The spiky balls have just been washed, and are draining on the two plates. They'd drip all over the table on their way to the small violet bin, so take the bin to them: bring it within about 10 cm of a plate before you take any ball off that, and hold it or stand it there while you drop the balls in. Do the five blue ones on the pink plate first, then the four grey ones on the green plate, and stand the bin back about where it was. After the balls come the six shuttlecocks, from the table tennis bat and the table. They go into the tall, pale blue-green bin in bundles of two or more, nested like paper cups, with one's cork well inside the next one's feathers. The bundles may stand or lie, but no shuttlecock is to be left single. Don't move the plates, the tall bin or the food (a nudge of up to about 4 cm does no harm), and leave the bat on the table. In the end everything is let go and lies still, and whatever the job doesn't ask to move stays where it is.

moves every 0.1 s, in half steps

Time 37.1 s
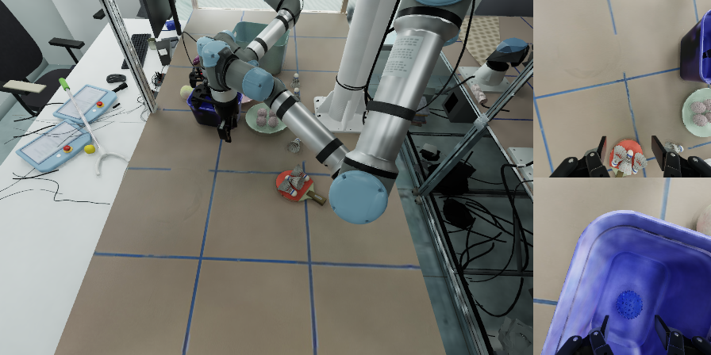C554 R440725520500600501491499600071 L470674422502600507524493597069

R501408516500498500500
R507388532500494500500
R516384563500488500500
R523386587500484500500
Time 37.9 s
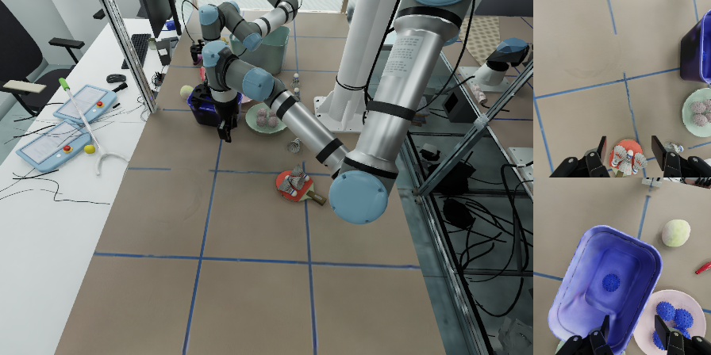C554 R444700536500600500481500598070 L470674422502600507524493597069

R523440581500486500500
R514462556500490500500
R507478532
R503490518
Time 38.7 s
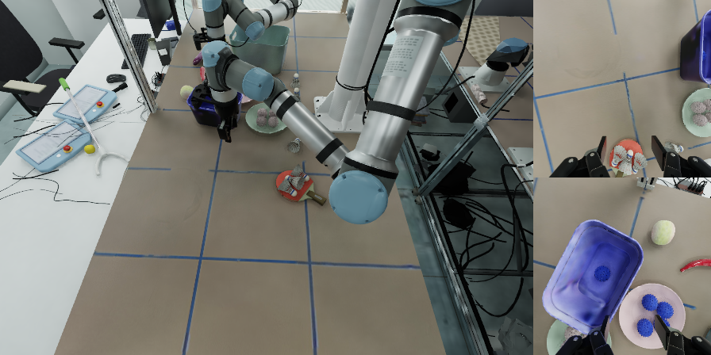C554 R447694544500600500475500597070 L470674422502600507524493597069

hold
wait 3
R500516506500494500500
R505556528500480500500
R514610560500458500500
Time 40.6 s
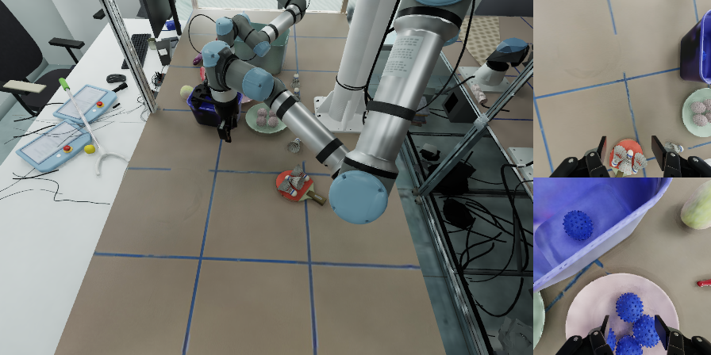C554 R453728566500600500434500575070 L470674422502600507524493597069

hold
hold
hold
hold
R498496498
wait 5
R500512502
R500524502
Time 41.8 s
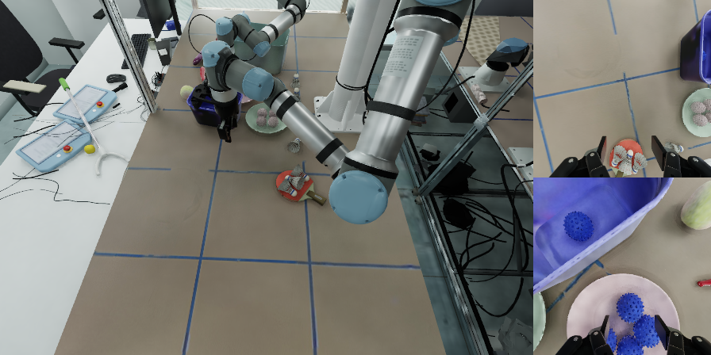C554 R453728566500600500435500576070 L470674422502600507524493597069

R500536500
R502544500
R504550498
R504552498
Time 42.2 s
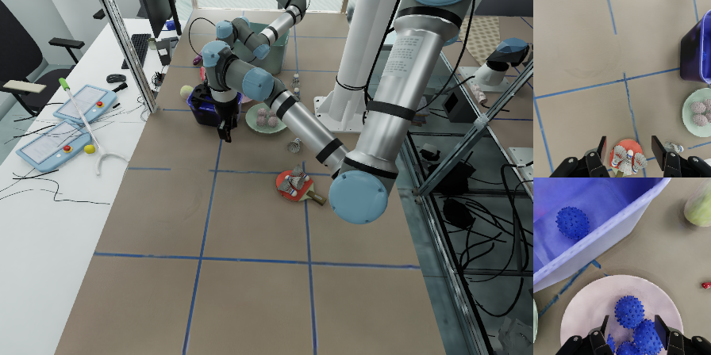C554 R453732566500600500435500576070 L470674422502600507524493597069

R504552498
R504552496
R504540496
R504528496
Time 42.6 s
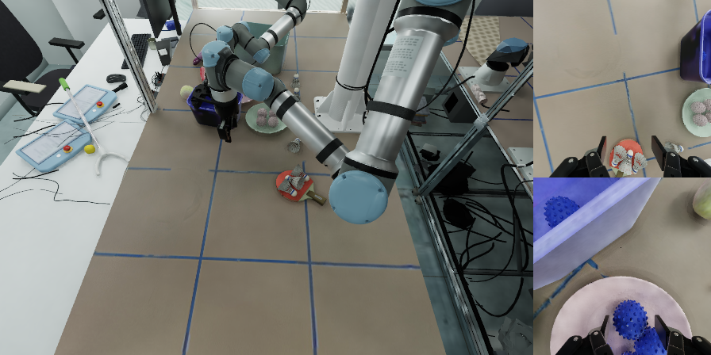C554 R453738566500600500435500576070 L470674422502600507524493597069

R504518496500498498460
R504510496500498498460
R502506496500498500460
R502502496
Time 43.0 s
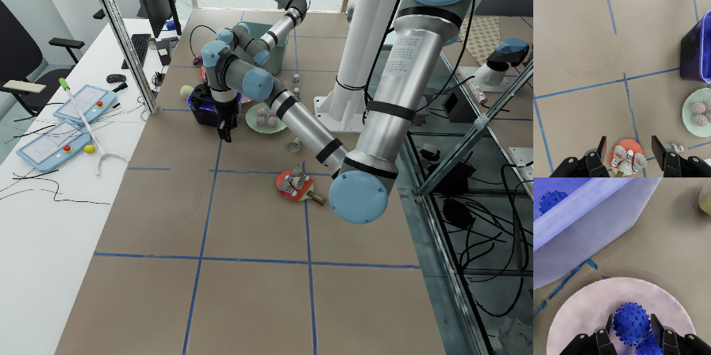C554 R453740566500600500435500576057 L470674422502600507524493597069

R502500498500500500460
R500498498500500500460
R500466500500500500460
R502436500500500500460
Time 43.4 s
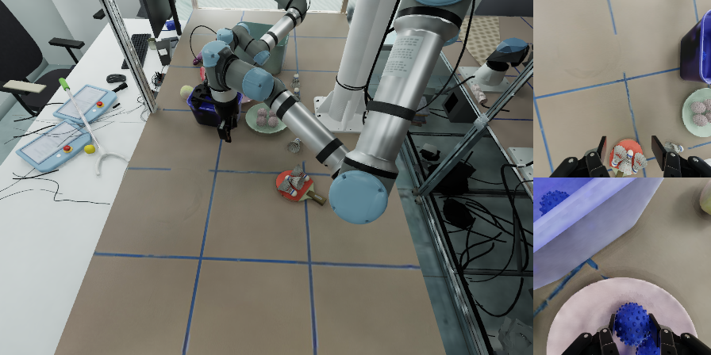C554 R453739565500600500434500575053 L470674422502600507524493597069

R502392500
R498358504
R495350478
R494350450
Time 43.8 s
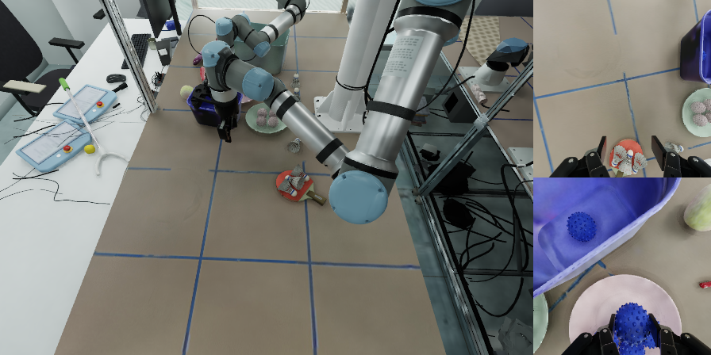C554 R454725564500600500434500575053 L470674422502600507524493597069

R491360414
R490368388
R489376374
R489380366
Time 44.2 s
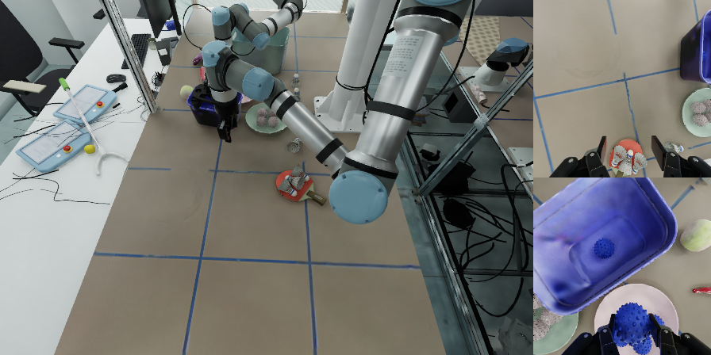C554 R453710551500600500434500575053 L470674422502600507524493597069

R489386362
R491388360
R491398368
R491404378
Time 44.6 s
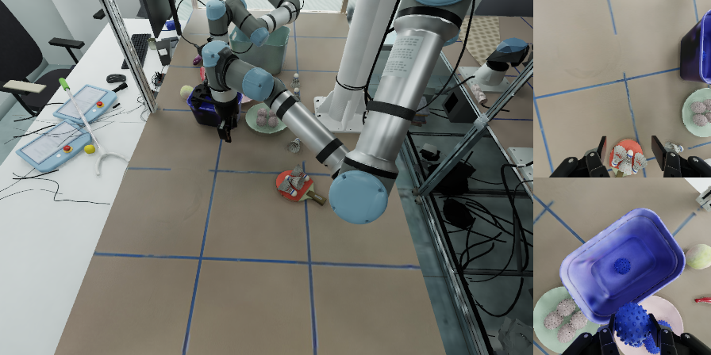C554 R451697535500600500434500575053 L470674422502600507524493597069

R495430412
R496452444
R499472470
R500484488
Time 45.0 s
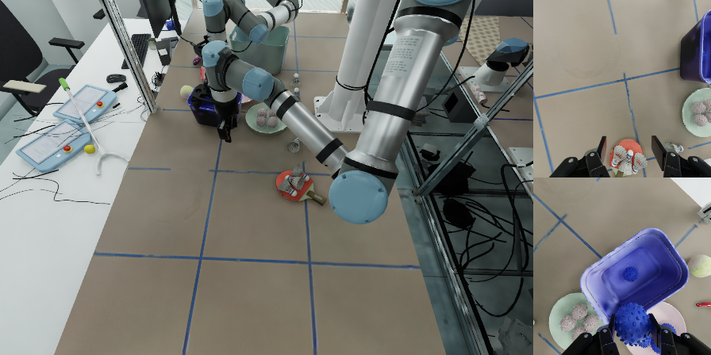C554 R451690526500600500434500575053 L470674422502600507524493597069

R500492496
hold
R500502506
R500504506
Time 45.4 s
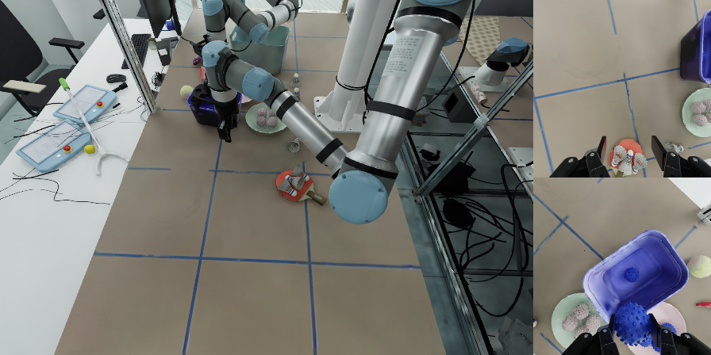C554 R451689525500600500434500575053 L470674422502600507524493597069

R500504506
R500504506
R500504506
R498504504
hold
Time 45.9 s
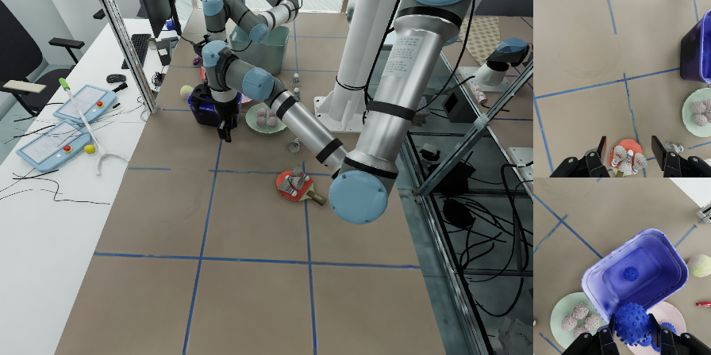C554 R451690526500600500434500575053 L470674422502600507524493597069

hold
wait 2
R496520496
R492574488
R491642480
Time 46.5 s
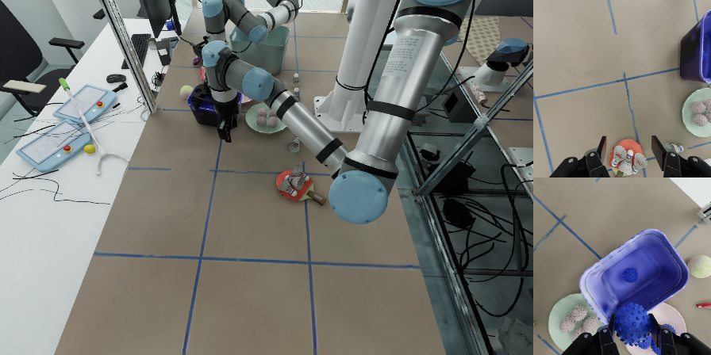C554 R450693525500600500434500575053 L470674422502600507524493597069

R497704476
R505732480
R510710488
R512652494
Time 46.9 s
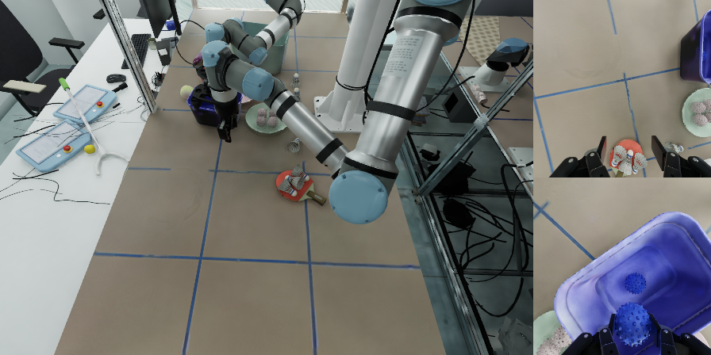C554 R449717523500600500434500575053 L470674422502600507524493597069

R512596498
R510552500
R508528500
R506514500
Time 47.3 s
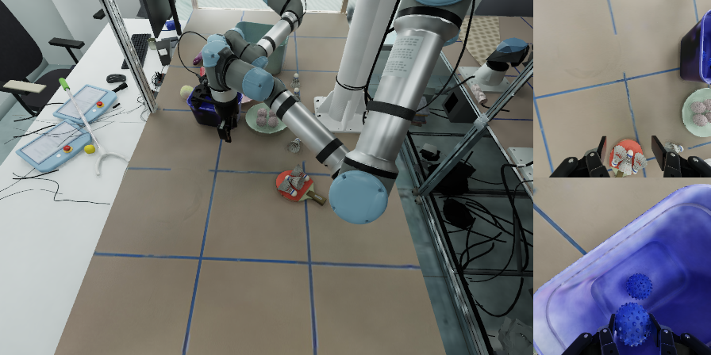C554 R450725523500600500434500575053 L470674422502600507524493597069

R506508498
R504506498
R502502498
R502500500
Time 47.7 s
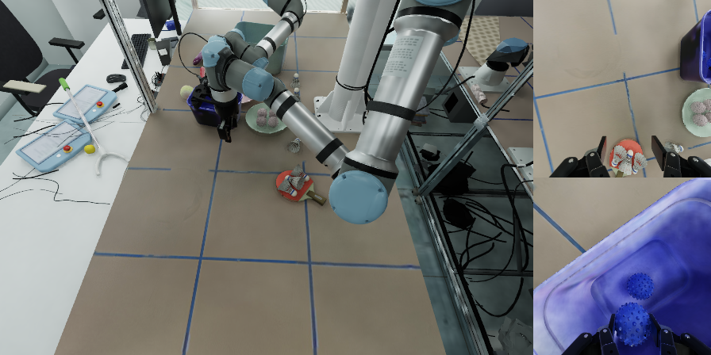C554 R451726523500600500434500575053 L470674422502600507524493597069

hold
hold
hold
hold
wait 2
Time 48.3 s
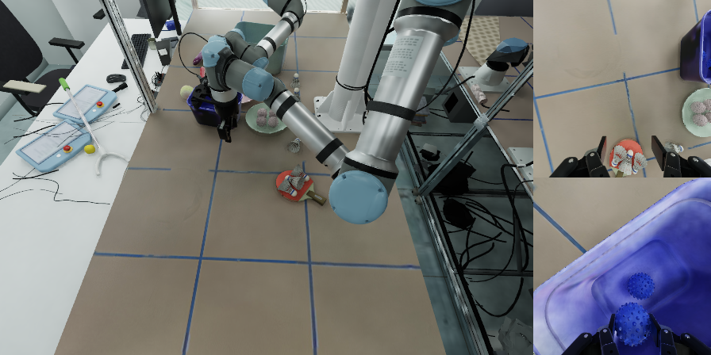C554 R451726523500600500434500575053 L470674422502600507524493597069

hold
hold
R498500500500500500517
R498500500500500500517
R498498500500500500517
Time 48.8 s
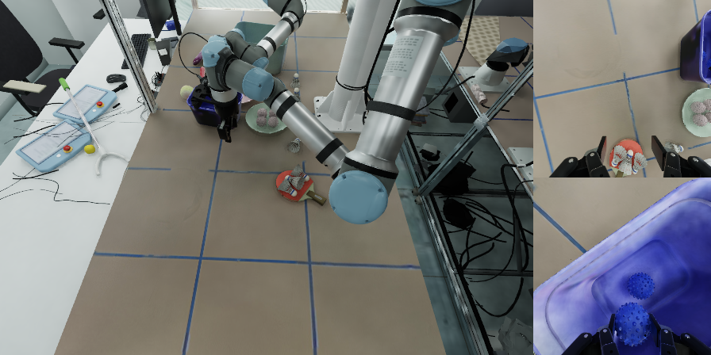C554 R451726523500600500434500575053 L470674422502600507524493597069

R498498500500500500517
R498470500500500500517
R498442500
R498402502
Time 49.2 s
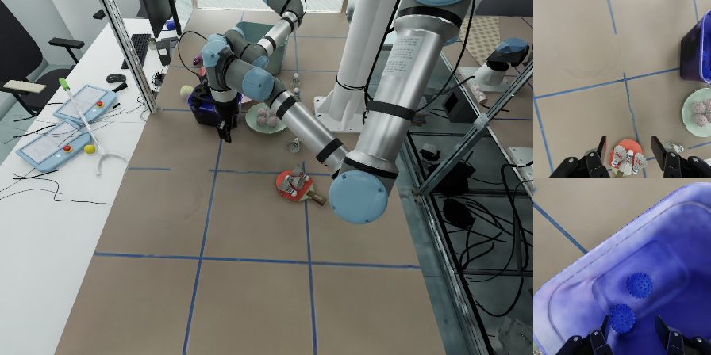C554 R451723523500600500434500575070 L470674422502600507524493597069

R500374504
R503364530
R506364556
R509380574
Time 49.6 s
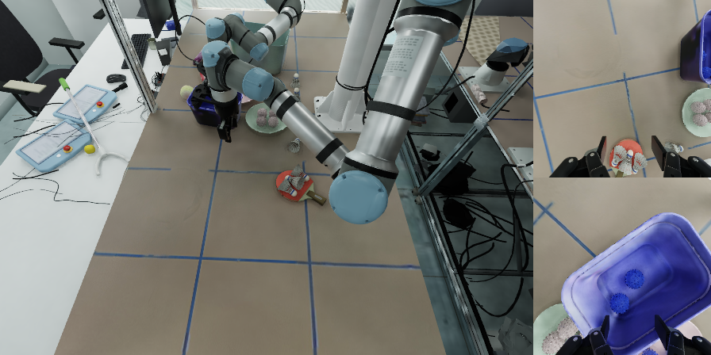C554 R451708525500600500434500575071 L470674422502600507524493597069

R511398586
R511430568
R508456548
R505476528
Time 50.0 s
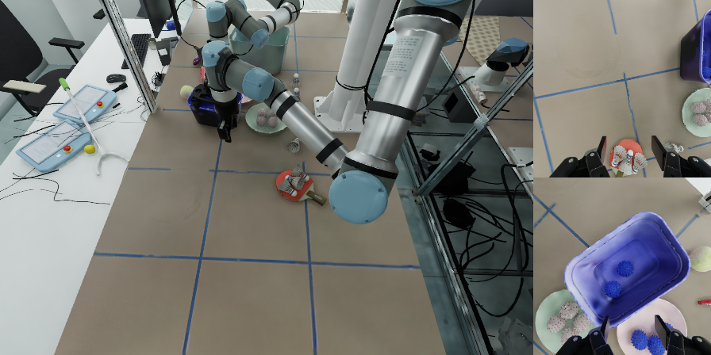C554 R452698534500600500434500575071 L470674422502600507524493597069

R503488514
R500494506
hold
hold
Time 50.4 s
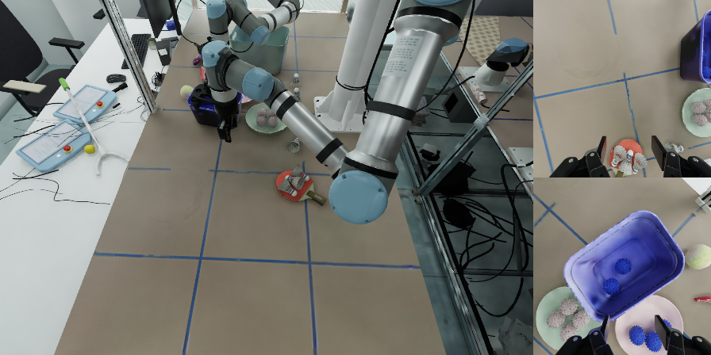C554 R452696536500600500434500575071 L470674422502600507524493597069

R500504496
R500504496
R500504496
R500504496
R500502494
